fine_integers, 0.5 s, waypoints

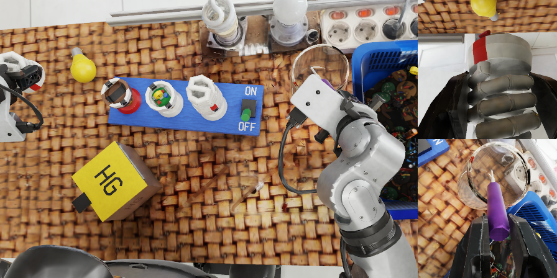R 307 -269 179, 56 15 -81, 70 -62 37, 17. L 352 242 220, 56 5 -83, -5 100 3, 52. Camera 145 -202 853, 15 19 -97, 4 -98 -18
30717,-26890,17890,25599,13077,9075,1738,35191,24207,21976,-568,25491,580,5199

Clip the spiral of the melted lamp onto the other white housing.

31849,-26859,15488,26158,13192,7793,268,35187,24216,21988,-571,25490,577,4040
